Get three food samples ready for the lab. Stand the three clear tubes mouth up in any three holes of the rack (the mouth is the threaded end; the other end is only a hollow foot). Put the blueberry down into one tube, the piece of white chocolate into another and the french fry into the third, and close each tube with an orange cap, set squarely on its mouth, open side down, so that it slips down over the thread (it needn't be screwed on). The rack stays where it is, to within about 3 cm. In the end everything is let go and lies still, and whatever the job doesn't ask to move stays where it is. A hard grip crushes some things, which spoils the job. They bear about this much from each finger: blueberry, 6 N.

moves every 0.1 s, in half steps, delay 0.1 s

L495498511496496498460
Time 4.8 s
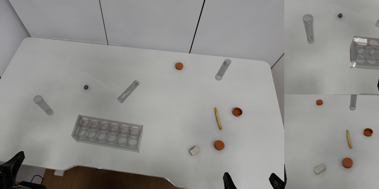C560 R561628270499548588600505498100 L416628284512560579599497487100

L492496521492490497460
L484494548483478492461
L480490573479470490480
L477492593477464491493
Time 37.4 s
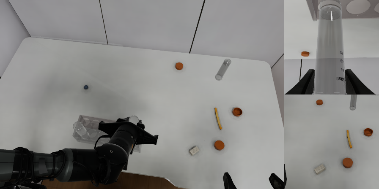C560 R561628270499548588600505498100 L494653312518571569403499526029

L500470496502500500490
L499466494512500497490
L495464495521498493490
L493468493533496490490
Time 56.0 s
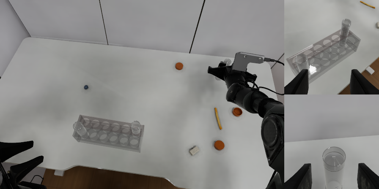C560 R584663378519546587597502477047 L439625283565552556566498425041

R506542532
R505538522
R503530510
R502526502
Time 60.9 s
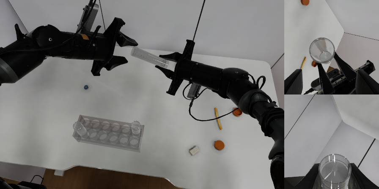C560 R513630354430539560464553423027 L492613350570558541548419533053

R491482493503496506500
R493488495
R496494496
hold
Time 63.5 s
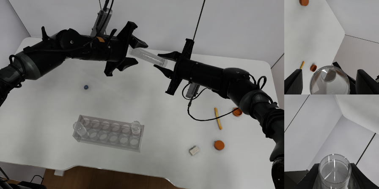C560 R512628353428537559464553423027 L499620355570558541547419535053

L500500500500500500468
L500500500500500500482
L500500500500500500493
L500500500500500500493
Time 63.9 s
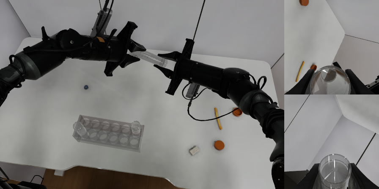C560 R512628353428537559464553423027 L499620355570558541547419535029

L500500500500500500493
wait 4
R500500500500500500516
R500500500500500500516
R500500500500500500509
hold
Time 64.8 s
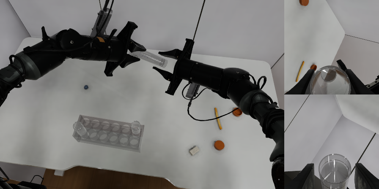C560 R511628353428537559464553423041 L499620355570558541547419535029

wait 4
R507496495
R517494490
R518488468503494494500 L496498496500502502490
R518486448507488487500 L489498491502502504490
R492488412519474470500 L485514472506518517490
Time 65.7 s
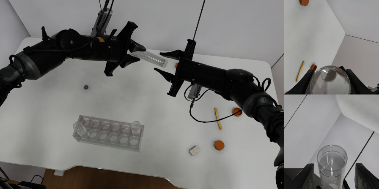C560 R513626349427537558467556424041 L499620355570558541547419534029

R464490387529460454500 L478532450510530533490
R450496365543446440500 L471564425516552552490
R446502353552438431500 L465588409520568568490
R462508351562436428500 L454600405519580576490
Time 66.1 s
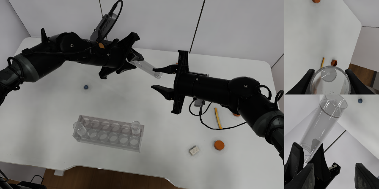C560 R505623327424547545506575434041 L497627346564570532570430513029

R477510356570436427500 L443600406517584578490
R499510369578436430500 L425594414515586579490
R512508380583436432500 L414592420513586577490
R526506394589436435500 L405582429507582576490
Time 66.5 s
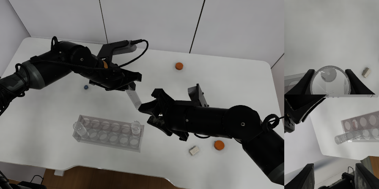C560 R502623300427559536555581480041 L488641333541590515588466467029

R533502405591438439500 L402570435505578574490
R541496423596440444500 L416550452501562558490
R545492434599440448500 L429538464497546547490
R546486450599444454500 L453524477495524529490
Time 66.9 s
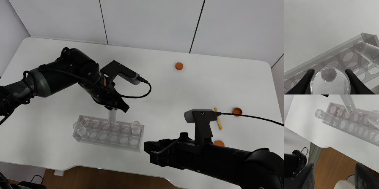C560 R508624283432561540573554542041 L477649326514599509575495434029

R544482463598448460500 L470516483496510517490
R534480480579462470500 L480512486495504511490
R523480491562472481500 L484512488495500509490
R512482501537486492500 L484510488495500507490
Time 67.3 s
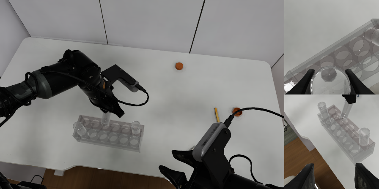C560 R515621276431554548563512577041 L475650325511599509572498431029

R503488506520494498500 L484510488495500507490
R497490508510500501500 L487508491495500507490
R497490508508500501500 L491506495
R497490508506502503500 L496502496
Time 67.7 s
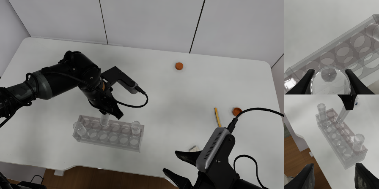C560 R516621276431552550561506579041 L473651324508599507572499430029

R495490509506500503500 L498500500
R497492508
R496496504
hold
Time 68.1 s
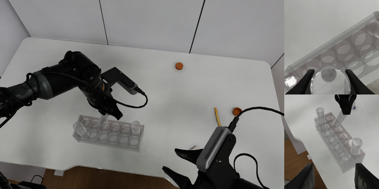C560 R516620277430550551561504579041 L473651323508600506572499430029

hold
hold
L505504505502498498490
L509510509504500496490
L509516511
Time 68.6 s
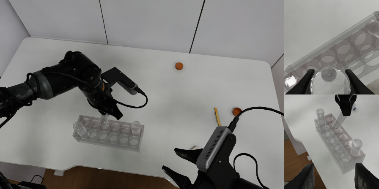C560 R516620277430550551561504579041 L473652323507600506572499430029

L510522513504500498490
L514518516
L516512518505498495490
L514504516513500488490
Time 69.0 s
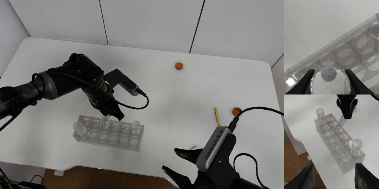C560 R516620277430550551561504579041 L474655324507600506572499430029

L512496513518500484490
L505492505522498479490
L500484502523498477490
L500482500525498475490
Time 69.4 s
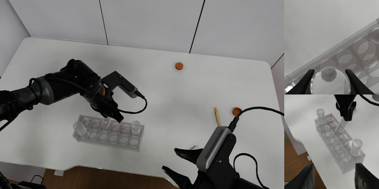C560 R516620277430550551561504579041 L474656324514598513571499430029

L500482500525498475490
L500484500527498475490
L500484500527498475490
L500490500525498475490
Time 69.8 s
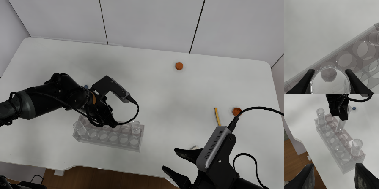C560 R516620277430550551561504579041 L472656322524594524572500430029

L502496500525500475490
L504514504520500480490
L505530505514500484490
L505538505512498486490
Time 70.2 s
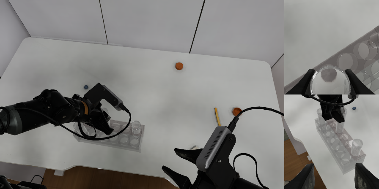C560 R516620277430550551561504579041 L470660320531590531571500430029

L502544504513498488490
L496544496509498493490
L491540491505500495490
L497522494
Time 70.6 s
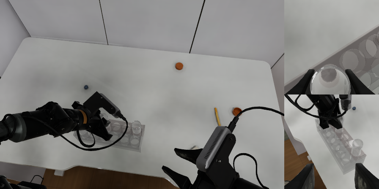C560 R516620277430550551561504579041 L469667319533588535571501430029

L502510498
hold
hold
hold
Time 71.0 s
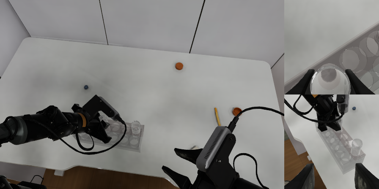C560 R516620277430550551561504579041 L469668319534587535571501430029

L502502502500498498514
L502502502500498498514
L500500500500498498509
L502496502
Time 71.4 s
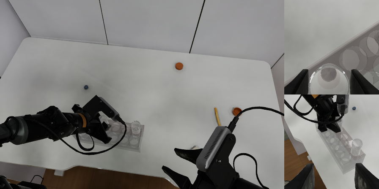C560 R516620277430550551561504579041 L469669319534587535571500430041

L502496502
L502496502
L502496502
L500496502
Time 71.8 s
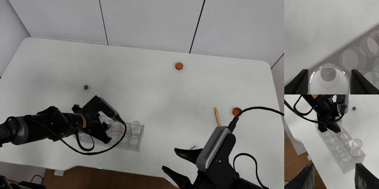C560 R516620277430550551561504579041 L469669319534587535572500430041

L500486500
L498474498
L496448496
L494426497502500500500
L499410524505494495500
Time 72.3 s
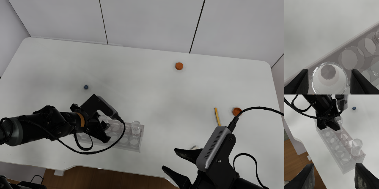C560 R516620277430550551561504579041 L468663319535587536573500431041

L502406548507488493500
L492436588503474494500
L480468617498462496500
L457520628488452503500
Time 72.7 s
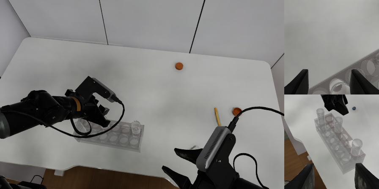C560 R516620277430550551561504579041 L468651331534583544580499440041

L439558628479446509500
L419582616475446511500
L410592609475448513500
L404592594477450511500
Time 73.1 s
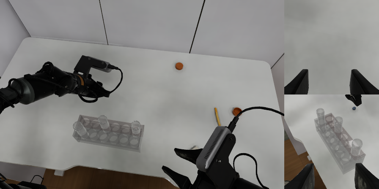C560 R516620277430550551561504579041 L456663353517590541595497469041

L403588586479454511500
L421566562485464508500
L439546544489474505500
L466522522495486505500
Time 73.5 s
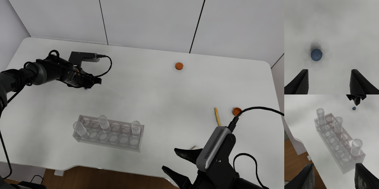C560 R516620277430550551561504579041 L443676364504594535600498492041

L485508510496494502500
L494500503
L496500502
L496500500
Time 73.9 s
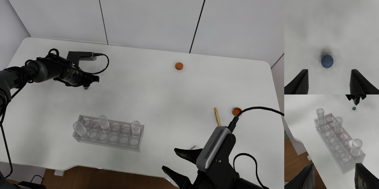C560 R516620277430550551561504579041 L441677366503594535600498494041

L494500501
L496500498
hold
hold
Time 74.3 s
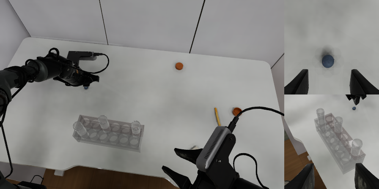C560 R516620277430550551561504579041 L441678366503594533600499495041

hold
hold
L500508502500500502482
L500514504500500502482
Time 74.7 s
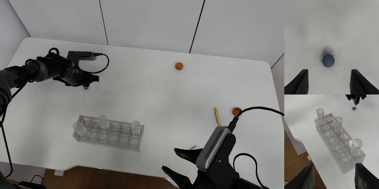C560 R516620277430550551561504579041 L441678366502594533600499495032

L499530508500500500492
L499542512
L502550518
L502550520
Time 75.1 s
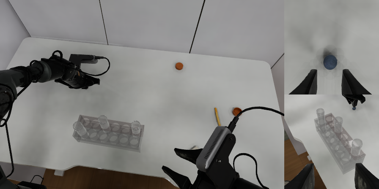C560 R516620277430550551561504579041 L440685366501595531600500494024

L504538518506500499500
L504526518506500499500
L504512514506500497500
L505502511506500497500
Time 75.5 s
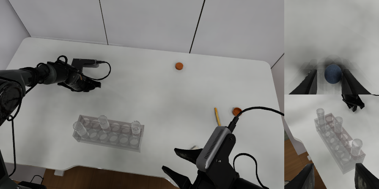C560 R516620277430550551561504579041 L440691367501595531600501494024

L505498509506500497500
L505498507
L505498507
L505498505
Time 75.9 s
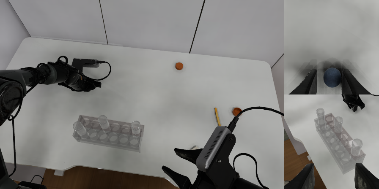C560 R516620277430550551561504579041 L440691368501595532600501494024

L502498504
hold
hold
hold
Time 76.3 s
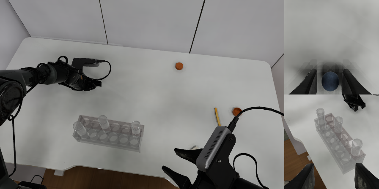C560 R516620277430550551561504579041 L441690369502594534600500494024

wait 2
L500502498500500500491
L500502498500500500491
L500500498500500500495
hold
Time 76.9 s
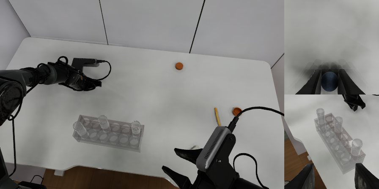C560 R516620277430550551561504579041 L441691368502594534600500494016

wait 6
L500488502
L500476502
L511450489498510500500
L521426475496520502500
L552408445496544504500
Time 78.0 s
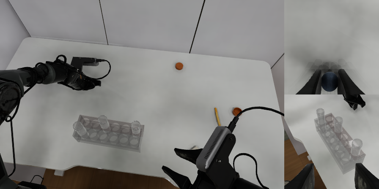C560 R516620277430550551561504579041 L441685367503594534600500491015

L577402418496566504500
L592398396498584504500
L598394390502592502500
L592402376504596500500
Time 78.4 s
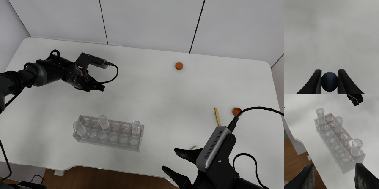C560 R516620277430550551561504579041 L455667354514594531587503451015

L587414365504598500500
L567448349498594500500
L552474341492592501500
L530496365488572501500
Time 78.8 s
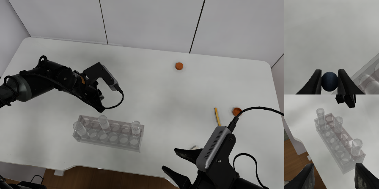C560 R516620277430550551561504579041 L467656331529593521550504414015

L520504395490554501500
L511502438492530501500
L506498467496516498500
L504496483496506498500
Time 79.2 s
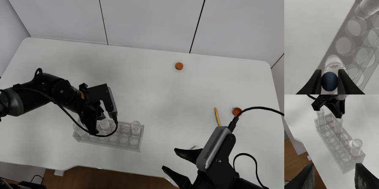C560 R516620277430550551561504579041 L469657320532594511530501405015

L503496488
L503496490
L503496490
L503496492
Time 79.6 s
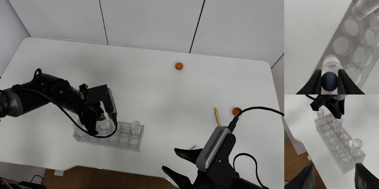C560 R516620277430550551561504579041 L469657319532594510530500405015

L504498496
hold
hold
hold
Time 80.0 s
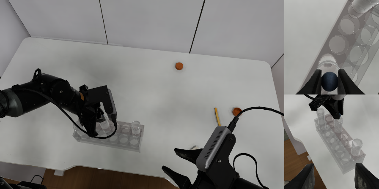C560 R516620277430550551561504579041 L469657318532594509529499404015

hold
L503502506
L503504508502500500500
L503508508
L505514507
L503516506
L500520502498500500500
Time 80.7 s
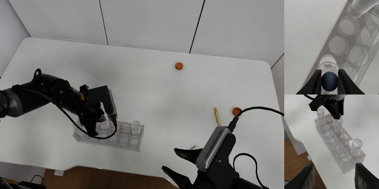C560 R516620277430550551561504579041 L469657318533594510529500404015

L498518500
L498516502
L498514502
L496514502
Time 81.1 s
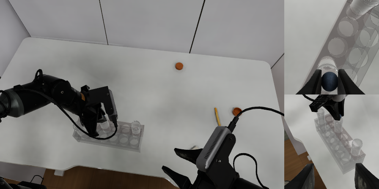C560 R516620277430550551561504579041 L470657318533594509528499404015

L496514502
L496514502
L496510504
L498506504
L500502504
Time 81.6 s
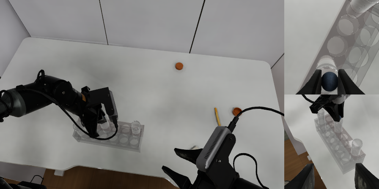C560 R516620277430550551561504579041 L469659318532594508528498404015

L500502502
hold
hold
hold
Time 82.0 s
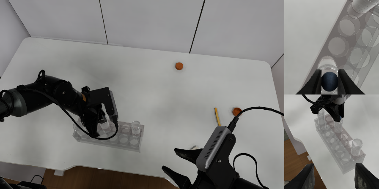C560 R516620277430550551561504579041 L469659318532594508528499404015

hold
R501514508501498490500 L500500500500500500510
R502528516503496477500 L500500500500500500510
R506562530508488453500 L500500500500500500506
R511588541512482432500
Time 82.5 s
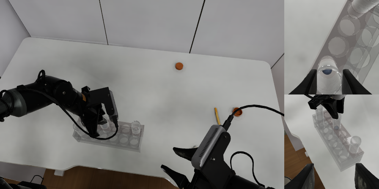C560 R515625279434556550559498581041 L469659318532594508528499404025

R524606550514474416500 L498488498
R534612552513468408500 L496476498
R544608551509462406500 L486442488504496498500
R552606548505458407500 L479408478507494495500
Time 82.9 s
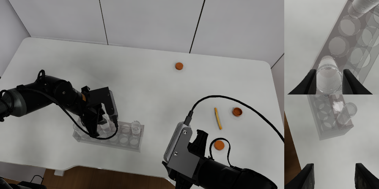C560 R519644287461581544536469588041 L469658318533594508529498404025

R561600541499452409500 L469382455517488488500
R567598538493450410500 L458374436522482483500
R572594534486446413500 L448386418525478477500
R576586531482444416500 L439404407523476473500
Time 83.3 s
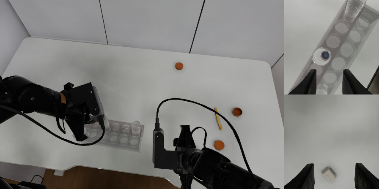C560 R529663293496594533493467594041 L463637310541588523538506408025

R579578525478442420500 L431426408521474469500
R581570521475442424500 L429440410520474467500
R566550516477454440500 L428458418518474464500
R552532514480466454500 L425470424515474460500
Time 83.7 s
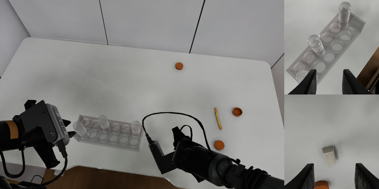C560 R540677295525594523453491588041 L452626294553574541552509415025

R529512511491482473500 L428484436513476458500
R517500508496492486500 L433496444511478458500
R511494507499496494500 L449502460508484467500
R509492507 L463504474505488475500
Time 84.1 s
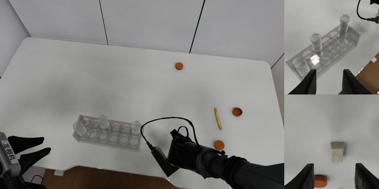C560 R543679296532593521446500584041 L442624284564556553563501423025

R509492505 L478504486502492486500
R509492505 L487502493501496494500
R507494505 L492500499
R506494503 L494500499
